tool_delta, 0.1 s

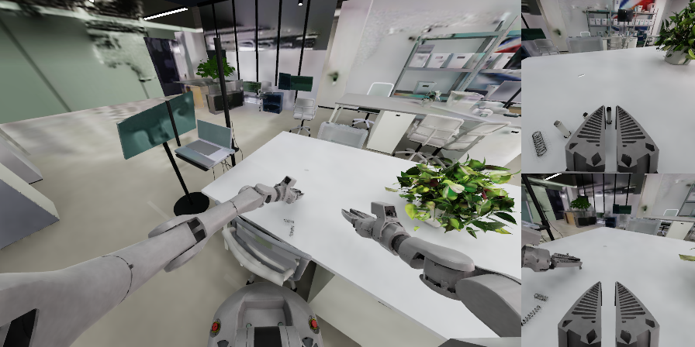R 388 535 399, -2 54 84, 100 -1 3, 31. L 231 617 594, 69 50 51, 59 0 -80, 25. Base. Camera 666, 0 62 78, 100 0 0

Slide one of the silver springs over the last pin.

R495497501500498498502 L506501497500501501502 B500500500
